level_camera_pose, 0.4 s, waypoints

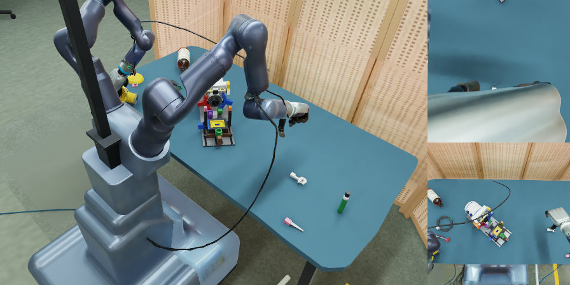R 269 793 904, -15 98 10, 56 0 83, 56, tips -13 83 130, -27 130 150, -30 77 98, -43 78 81, -58 81 72. L -393 882 1272, 8 72 69, -86 40 -32, 20, tips -3 92 114, 16 110 146, 17 78 90, 32 83 76, 51 85 69. Camera 994, 1 69 72, 100 -1 0
R567698476485598510556500583056t500500500i500500500m500500500r500500500l500500500 L402720568508572569414540468020t500500500i500500500m500500500r500500500l500500500

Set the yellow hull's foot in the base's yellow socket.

R567698476485598510556500583060 L402729574508572568414540468025t500500499i500499500
